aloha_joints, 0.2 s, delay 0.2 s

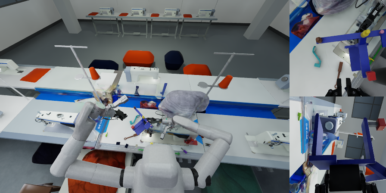R joints 100 47 -112 -105 -14 -24 -14, 402 56 343, 12 98 -16, -12 17 98, 56. L joints -165 63 130 -98 -66 68 -71, 372 220 486, 33 -49 -81, -83 -56 0, 9. Camera -42 72 1210, 64 0 -77, -1 -100 -1
[-2.888, 1.099, 2.262, -1.711, -1.149, 1.187, -1.240, 0.12, 1.751, 0.817, -1.958, -1.837, -0.250, -0.423, -0.251, 0.80]

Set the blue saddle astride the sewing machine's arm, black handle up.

[-2.885, 1.098, 2.259, -1.709, -1.151, 1.183, -1.239, 0.12, 1.846, 0.850, -1.949, -1.809, -0.284, -0.539, -0.189, 0.61]
